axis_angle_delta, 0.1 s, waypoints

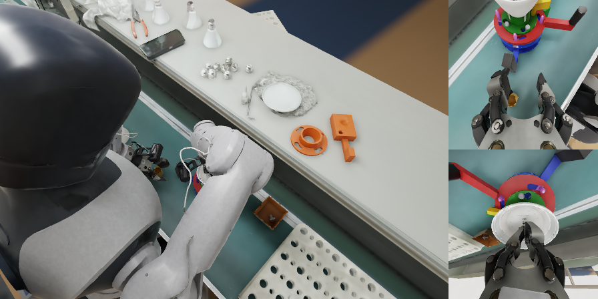R 368 15 134, 0 0 -100, 49 87 0, 0. L 247 161 110, 46 -64 -62, -82 -58 0, 51. Camera 64 -334 1065, 38 35 -85, 68 -74 0

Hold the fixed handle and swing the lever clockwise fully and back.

right position: -0.1 0.0 2.7; rotation: 0.75 -0.14 0.64 0.6
left position: 0.0 0.0 0.0; rotation: 0.94 0.34 0.01 0.1; gripper: 5.2
